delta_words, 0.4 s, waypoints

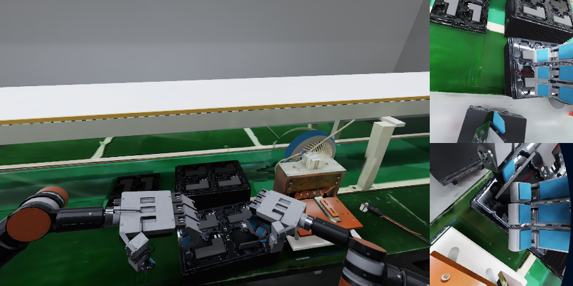R 145 595 417, 0 100 -1, 32 -1 -95, 0, tips -100 -73 130, -82 -84 114, -53 -92 100, -28 -108 96. L -134 507 320, -21 97 14, 67 4 74, 77, tips -103 55 141, -120 148 144, -92 163 142, -60 173 139. Base. Camera 700, 0 50 87, 100 0 0

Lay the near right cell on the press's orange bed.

R left 1 up 21 near 1 tipaway 0t500500500i500501499m500500500r500500500 L right 0 close 1t501499500i500500500m500500500r500500500 B500500500
